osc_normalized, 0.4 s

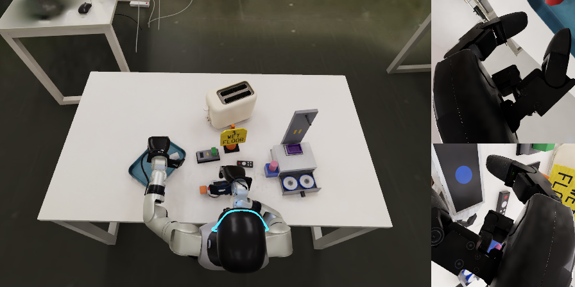R 255 19 55, -11 23 -97, 95 30 -3, 62, tips 1 47 133, -1 120 129, -40 45 61. L 403 290 70, 27 24 -93, -96 16 -24, 35, tips -4 -64 131, -4 -105 134, -41 -42 56. Camera -120 48 1046, 50 1 -87, 1 -100 0

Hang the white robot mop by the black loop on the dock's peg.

[0.001, 0.003, -0.033, 0.000, 0.000, 0.000, 0.49, 0.004, 0.023, 0.000, 0.004, -0.015, 0.000, 0.000, 0.000, 0.000, 0.000, 0.000, 0.000, 0.000, 0.000, 0.000, 0.14, 0.000, 0.000, 0.000, 0.000, 0.000, 0.000, 0.000, 0.000, 0.000]
